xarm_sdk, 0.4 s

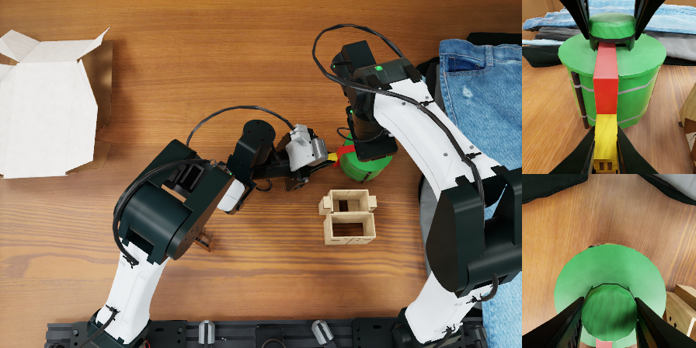R 347 -197 100, 6 -26 -96, -98 -17 -1, 38. L 339 -123 44, 18 -95 -26, -98 -18 -2, 14. Camera 29 35 866, 32 -3 -95, -1 -100 2
right.set_servo_cartesian([347.4, -196.9, 99.8, -179.4, -15.6, -80.2])
right.set_gripper_position(358)
left.set_servo_cartesian([339.4, -123.2, 43.5, -175.7, -74.7, -83.9])
left.set_gripper_position(127)

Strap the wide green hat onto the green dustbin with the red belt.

right.set_servo_cartesian([343.5, -183.7, 92.0, -180.4, -11.4, -79.4])
right.set_gripper_position(301)
left.set_servo_cartesian([344.7, -147.8, 55.9, -173.2, -75.9, -85.8])
left.set_gripper_position(64)
